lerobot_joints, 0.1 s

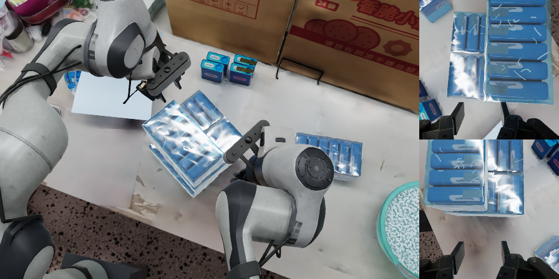R joints -5 -34 23 -144 28 122 -52, 397 -107 339, 16 25 -96, 82 -57 -1, 53. L joints 4 9 -15 -99 -12 104 116, 568 133 332, -13 -23 -96, -83 56 -2, 53. Camera 199 -55 1237, 27 6 -96, 21 -98 0
{"right_j1.pos": -5.3, "right_j2.pos": -33.6, "right_j3.pos": 23.5, "right_j4.pos": -143.6, "right_j5.pos": 28.0, "right_j6.pos": 121.9, "right_j7.pos": -52.5, "right_grip.pos": 60, "left_j1.pos": 3.6, "left_j2.pos": 9.4, "left_j3.pos": -15.2, "left_j4.pos": -99.4, "left_j5.pos": -11.9, "left_j6.pos": 103.9, "left_j7.pos": 115.8, "left_grip.pos": 60}

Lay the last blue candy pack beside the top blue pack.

{"right_j1.pos": -7.8, "right_j2.pos": -27.9, "right_j3.pos": 20.3, "right_j4.pos": -139.7, "right_j5.pos": 23.6, "right_j6.pos": 120.6, "right_j7.pos": -59.4, "right_grip.pos": 60, "left_j1.pos": 1.5, "left_j2.pos": 11.9, "left_j3.pos": -15.9, "left_j4.pos": -95.9, "left_j5.pos": -10.8, "left_j6.pos": 103.1, "left_j7.pos": 109.1, "left_grip.pos": 60}
